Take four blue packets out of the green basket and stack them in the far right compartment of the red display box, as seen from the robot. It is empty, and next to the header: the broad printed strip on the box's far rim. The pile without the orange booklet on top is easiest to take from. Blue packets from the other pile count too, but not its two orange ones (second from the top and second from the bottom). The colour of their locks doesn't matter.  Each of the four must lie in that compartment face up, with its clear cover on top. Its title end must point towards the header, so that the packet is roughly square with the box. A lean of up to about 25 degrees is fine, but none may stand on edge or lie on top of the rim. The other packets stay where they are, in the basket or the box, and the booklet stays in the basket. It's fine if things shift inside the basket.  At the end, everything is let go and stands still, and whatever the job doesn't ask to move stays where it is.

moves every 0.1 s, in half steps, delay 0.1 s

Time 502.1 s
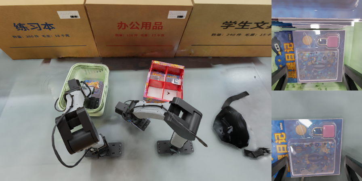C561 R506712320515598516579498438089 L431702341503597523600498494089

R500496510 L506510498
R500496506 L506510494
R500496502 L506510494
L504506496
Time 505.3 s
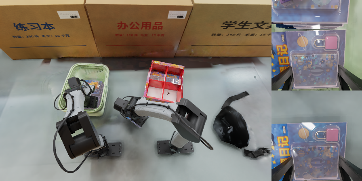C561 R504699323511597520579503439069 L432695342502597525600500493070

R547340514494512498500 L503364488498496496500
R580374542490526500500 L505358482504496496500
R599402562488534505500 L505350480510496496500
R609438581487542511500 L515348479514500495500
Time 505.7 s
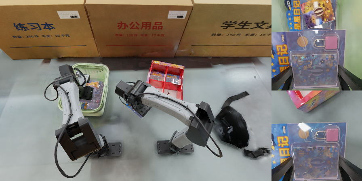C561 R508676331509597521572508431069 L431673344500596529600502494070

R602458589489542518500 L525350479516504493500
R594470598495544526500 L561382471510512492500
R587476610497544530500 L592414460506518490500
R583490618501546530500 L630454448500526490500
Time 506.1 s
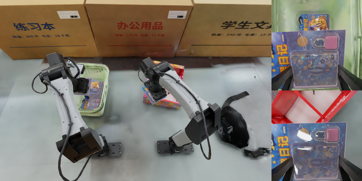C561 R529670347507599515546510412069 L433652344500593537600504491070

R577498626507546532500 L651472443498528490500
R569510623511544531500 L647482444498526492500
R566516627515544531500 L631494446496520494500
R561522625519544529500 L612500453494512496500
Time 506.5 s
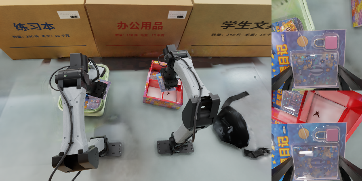C561 R546672365500599513517513402069 L458647337512592537595501468070

R561526625521546527500 L604500461496508498500
R549522610521542523500 L600498464498506498500
R542514602521536519500 L598496464498506498500
R525504579519526517500 L602498466500506498500
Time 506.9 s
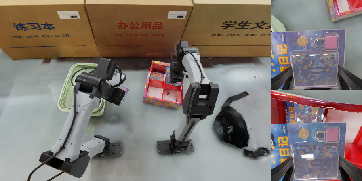C561 R558680380495598518492518402069 L479648329519593531588499452070

R515496563517520513500 L607498471500508500500
R504490544514512511500 L609520477500508500500
R498486534512508509500 L609534485502506498500
R495486528510504506500 L580566498502500498500
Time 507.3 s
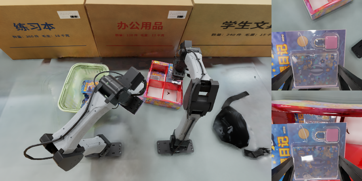C561 R562682386493597523483521404069 L498651321521595524579498439070

R495486524508504506500 L556596504502496500500
R495486522508502506500 L529612515502490502500
R495488522508502506500 L521612521504490500500
R497490516506502504500 L521608523506492496500
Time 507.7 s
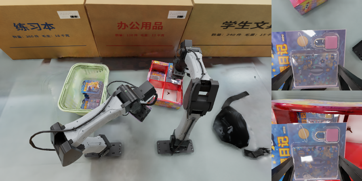C561 R561681388492597525482523404069 L504669318516597518578499437070

R498496510 L521608525506492496500
R500498506 L523608525506494496500
L523608527504494496500
L523594525506494496500
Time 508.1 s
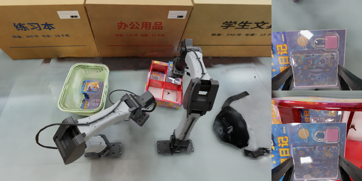C561 R561680390491596526480524405069 L504690318511598515578501438070

L523580525506494494500
L525550525508496492500
L521532523508496492500
L519512521508496492500
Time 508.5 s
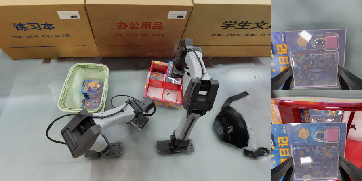C561 R561680390491596527480524405069 L505704319510599514578501438070

L513502517506496494500
L507498512504496496500
L504498508
L502500506
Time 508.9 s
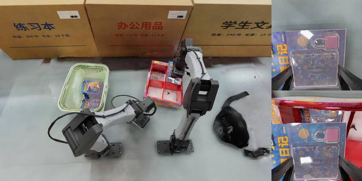C561 R561680390491596527480524405069 L507705320512598516578500438070

L502500506
L500500506
L500500504
hold
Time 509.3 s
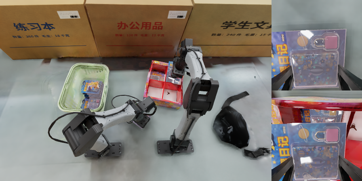C561 R561680390491596527480524405069 L507705320513598516578500438070

hold
hold
R504512498496502500500 L498506502
R508524496492504502500 L498516500502500500500
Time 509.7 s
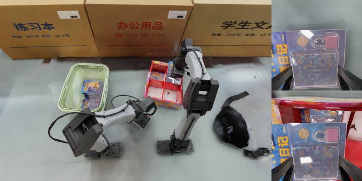C561 R561680390491596527480524405069 L507705320512598517579500439070

R510538496490504502500 L496526498502502500500
R510548494486504501500 L494534496
R508552492486502501500 L500528500
R506556490486500501500 L504520502
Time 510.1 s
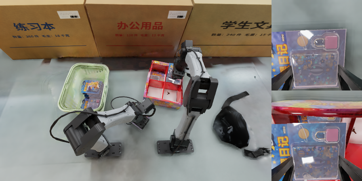C561 R563685390491597522479520404069 L506710320511598517579501439070

R506556490482500501500 L508510504
R505560486476500501500 L506504502
R503562488472500503500
R500556494470498503500
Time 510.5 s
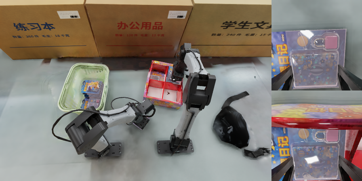C561 R564693390490598515477513403069 L506711320512598517579501439070

R502542496476498501500
R500534496480498501500
R500520492486498499500
R500510490490500500500
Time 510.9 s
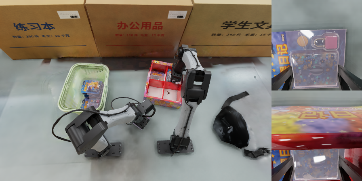C561 R564700392489599505478502403069 L506711320513598518579501439070

R500504490494500500500
R500504490
R500504490
R500504490
R500504490
R500504490
R500504490
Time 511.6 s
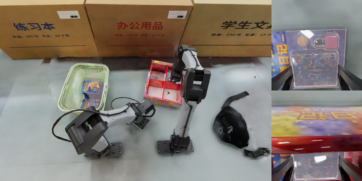C561 R564701392489599503478501403069 L506711320512598518579501439070

R500504492
R500504494
R500504494
R500504496
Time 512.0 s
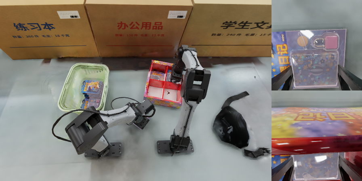C561 R564701391489599502478500403069 L506711320512598518579501439070

R500504496
R498502498
R498504498
R498504498
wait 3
R498502498500500500514 L500500500500502500514
R498500498500500500505 L498500500500502500512
L500500500500500500508
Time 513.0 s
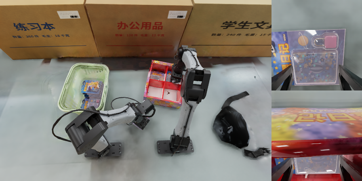C561 R564701391489599502477499403075 L506711320512598518579501438077

hold
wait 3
R502484504504500498500 L500484500
R502472506506500498500 L500470500
R504444510514500499500 L500430500502500498500
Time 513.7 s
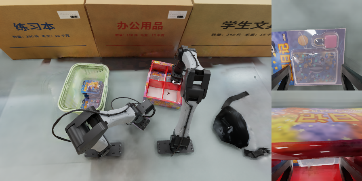C561 R564702390489599501477499403074 L506711320512598517579501438081

R503416514520500499500 L504388504504500494500
R499386512528498497500 L506344504506500490500
R497362512534496496500 L496326498506500492500
R480370491530486493500 L487322487502500498507
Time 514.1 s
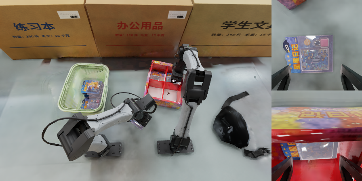C561 R564695390490599505477503403074 L509694322518596522579499438081

R465392468522478493500 L477326481500500502507
R439428433513462489500 L459336482498496504507
R416456404503452486500 L443344483498494504500
R405470388499444482506 L404376494498486504505
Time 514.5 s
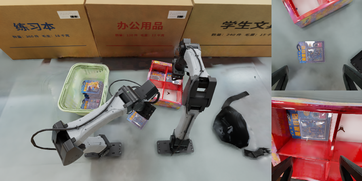C561 R558682383492599512489512401074 L510665324524593527579498439088

R405468388503440480506 L372402504500478504500
R407470386505438480506 L352444507498474504500
R409470384505440478500 L356466508498476504500
R411474386507442478505 L372480508498482500500
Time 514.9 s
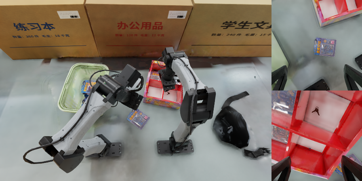C561 R541679363497600507522507403080 L490649329518592534589500454092

R413476384507444478500 L385484513500486498500
R417480386509446478500 L395484515502488496500
R421480390509450478500 L401482518504490496500
R427488397511458480505 L401478522506490494505
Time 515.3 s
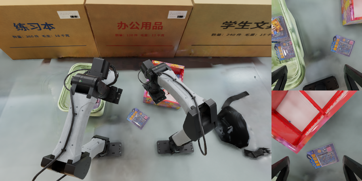C561 R523677343506600508556504417084 L467648333509593536596501471092

R432496403511462482505 L397474527508490494505
R444524415513470485500 L392476535510488494500
R451544430513474489500 L392476539510488494500
R464576458512484493500 L408476538510492494500
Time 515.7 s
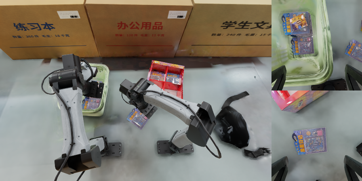C561 R511680325514598512576497435089 L446647337503593538599501488096

R467598483514492501500 L422474539514494497500
R472612507512500505500 L451476532514500497500
R471614519512502509500 L469478525514502499500
R465594526513502513500 L489478522512504499500
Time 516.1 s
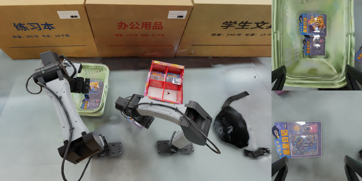C561 R511697318521597513580491440089 L432646340501592539600501496096

R465576528513502515500 L499480518512504499500
R465550528513502517500 L503482516510504496500
R469536527511502515500 L505484514510504496500
R475518523510500510500 L505484514510504496500
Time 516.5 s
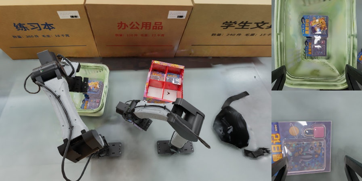C561 R509709319519597515580494440089 L431645341501592539600501496096

R481508517508500508500 L503484512510504496500
R489504514506500504500 L504486510508504498500
R491500512504500504500 L502490508506502498500
R494500510 L502496504
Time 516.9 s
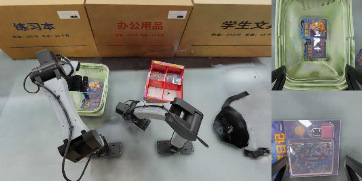C561 R507711320516597517580498440089 L431644342502590543600500495096

R494500510
R494500508
R496500506
hold
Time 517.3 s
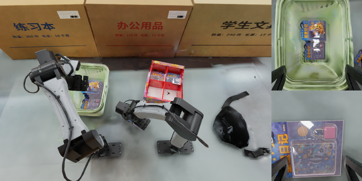C561 R506711321514597518580499440089 L431643343503590544600500494096

hold
hold
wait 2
R498500500500500500495
R496502502500500500495
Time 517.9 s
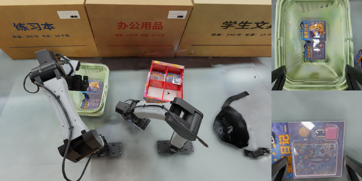C561 R506711322514597518580500440088 L431643343503590544600500494096

R496504502500500500490
R496504502500500500490
R496506500500500502490
R498508500502500502494
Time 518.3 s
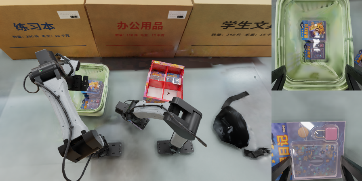C561 R506712322515597518580499440075 L431643343503590544600500494096

R498512500
R502514498
R502512498500500500495
R502510496498500500495
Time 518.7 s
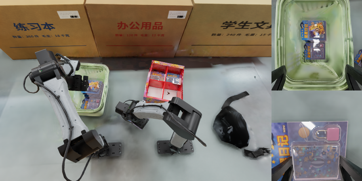C561 R506713322514597519580500440071 L431643343503590544600500494096

R502510496498500500490
R502510496498500500495
R502510496498500500495
R502496496498500500495
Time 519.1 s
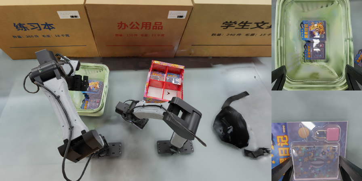C561 R506713322514597519580500440070 L431643343503590544600500494096

R502482496498500500505
R502444496
R502404496
R498358498
R500328496502500504500
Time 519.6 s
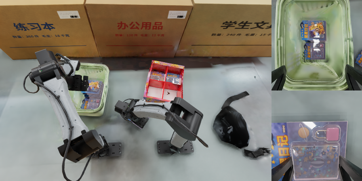C561 R505707322515597519580500440070 L431643343503590544600500494096

R524326503498506504500
R548334508494512500500
R580368538490526502500
R598398556488534507500
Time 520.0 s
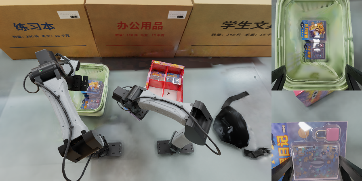C561 R504681328509597522577507436070 L431643343503590544600500494096

R611434573487542513500
R605454581489544520500
R596464592495544528500
R589468604501546532500
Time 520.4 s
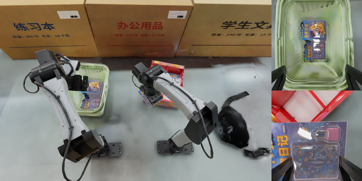C561 R524672344510598515554507416070 L431643343503590544600500494096

R583484614503546532500
R575494619509546532500
R567506621513546533500
R565510621517546531500
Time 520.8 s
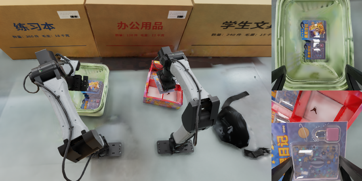C561 R543672362503599512524511404070 L431643343503590544600500494096

R561516621521546529500
R557518619523546527500
R545514606523542525500
R538508598523536521500
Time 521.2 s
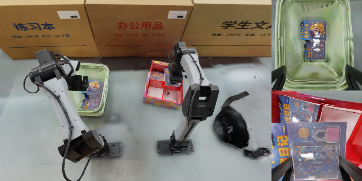C561 R556679377497599516497516401070 L431643343503590544600500494096

R521496577521528517500
R509488560519520513500
R498480542516512511500
R493478530514506509500
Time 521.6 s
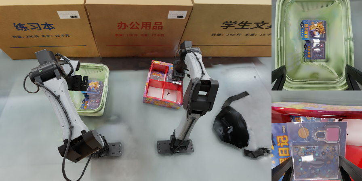C561 R562683386495598521482520404070 L431643343503590544600500494096

R491478524512504509500
R491480520510502506500
R491480518510502506500
R491480516508502506500
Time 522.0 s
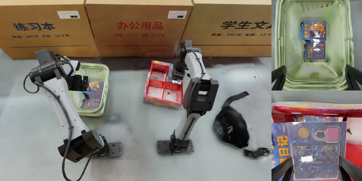C561 R562682388494597523481522404070 L431643343503590544600500494096

R491482514508502504500
R494486510506500504500
R496494504
R498496502
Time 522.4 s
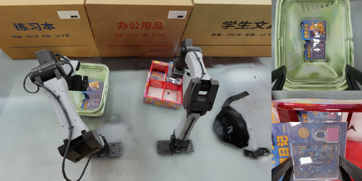C561 R561681389492596526479524405070 L431643343503590544600500494096

R500496500
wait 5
R504508500498500498500
R506518502494500500500
R508532500490500500500
R510546498486500499500
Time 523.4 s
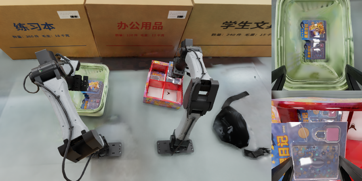C561 R561680390491596526479524405070 L431643343503590544600500494096

R510558492484500499500
R508560492482498499500
R509560488480498499500
R507564484476498501500
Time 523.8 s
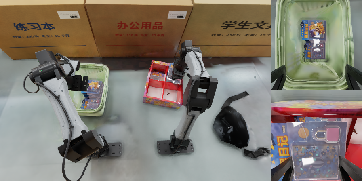C561 R563686390491597522478519404070 L431643343503590544600500494096

R507562488472498501500
R504556494470498501500
R504546496472498501500
R502540494476498499500
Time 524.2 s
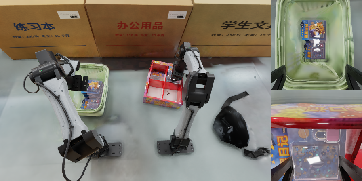C561 R564694391490599512477509403070 L431643343503590544600500494096

R502528490482498499500
R502520490488498497500
R503516488490498498500
R501516488492498498500
